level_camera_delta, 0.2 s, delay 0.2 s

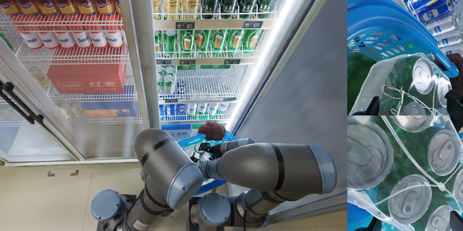R 198 1069 440, -46 85 25, -80 -52 31, 88. L 118 1057 396, 21 68 71, 48 -70 53, 87. Camera 984, 2 84 54, 100 -2 0

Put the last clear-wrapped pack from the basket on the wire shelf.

R500498503501500500500 L499499500500500500501
